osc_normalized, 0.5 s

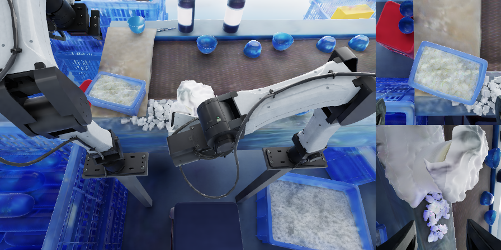R 54 16 188, 70 -1 -72, 71 -11 69, 46. L 272 358 308, 44 1 -90, 1 -100 0, 98. Camera -240 101 677, 50 -5 -86, -5 -100 3

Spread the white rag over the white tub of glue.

[0.002, -0.004, 0.003, 0.009, -0.008, -0.007, 0.06, 0.000, 0.000, 0.000, 0.000, 0.000, 0.000, -1.00]
